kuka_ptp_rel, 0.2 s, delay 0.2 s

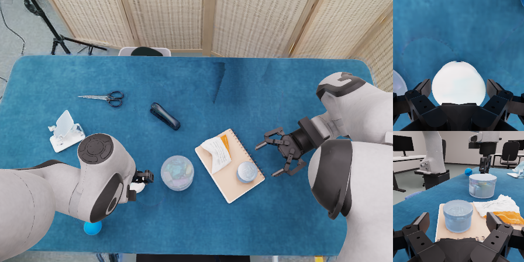R joints -6 50 -18 -101 49 71 148, 435 -239 72, -45 87 -21, 89 46 0, 85. L joints 4 9 -14 -158 8 166 117, 378 169 35, 0 0 -100, -1 100 0, 85. Camera 212 -27 884, 37 0 -93, 1 -100 1

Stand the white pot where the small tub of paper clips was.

R: PTP_REL {A1 -0.20, A2 0.06, A3 -0.16, A4 0.60, A5 -0.04, A6 -0.55, A7 0.25}
L: PTP_REL {A1 -0.09, A2 0.15, A3 0.09, A4 0.02, A5 0.12, A6 0.12, A7 -0.09}
L: GRIP(80.5)
